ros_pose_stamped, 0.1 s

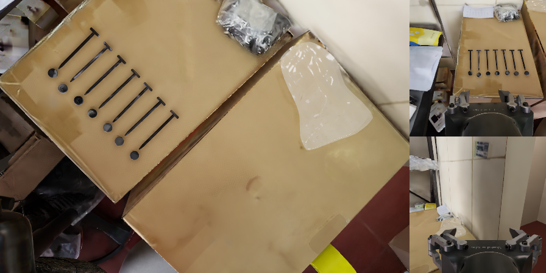R 420 -334 205, 93 27 -25, 27 -96 0, 102. L 558 364 132, 40 -40 -82, -71 -70 0, 59. Camera 596 150 729, -5 -12 -99, 1 -99 12
right_pose: {position: {x: 0.4197, y: -0.3342, z: 0.2048}, orientation: {x: -0.784, y: -0.108, z: -0.605, w: 0.086}}
right_gripper: {position: 0.1018}
left_pose: {position: {x: 0.5582, y: 0.3635, z: 0.1325}, orientation: {x: 0.881, y: -0.367, z: 0.275, w: 0.115}}
left_gripper: {position: 0.0591}

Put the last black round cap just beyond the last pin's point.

finished: true
